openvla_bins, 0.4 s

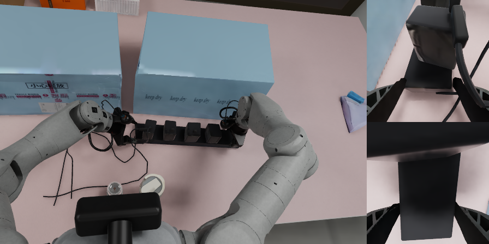R 193 68 1188, -20 46 87, -4 -89 46, 70. L -186 35 1113, 52 21 83, 17 92 -35, 72. Camera 1056, 20 -45 -87

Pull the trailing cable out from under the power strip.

128 129 129 128 128 128 96 127 129 129 128 128 128 107
